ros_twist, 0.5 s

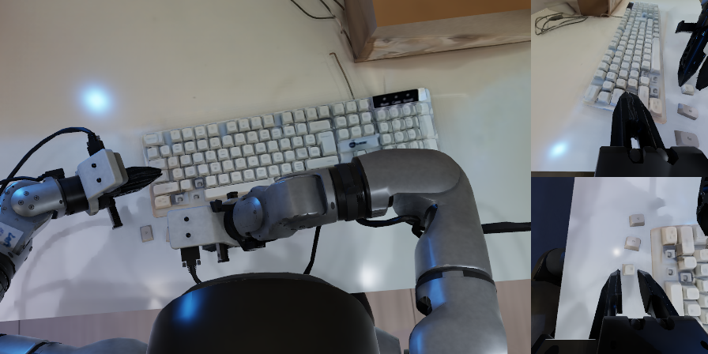R 153 94 14, -6 56 -83, 100 8 -1, 23. L 245 161 29, 28 -82 -50, -95 -32 -2, 0. Camera 105 7 689, 19 -1 -98, -7 -100 0

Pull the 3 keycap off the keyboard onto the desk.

right_twist: {linear: {x: 0.013, y: 0.002, z: 0.035}, angular: {x: 0.01, y: 0.00, z: 0.00}}
right_gripper: {position: 0.024}
left_twist: {linear: {x: 0.000, y: 0.000, z: 0.000}, angular: {x: 0.00, y: 0.00, z: -0.02}}
left_gripper: {position: 0.000}
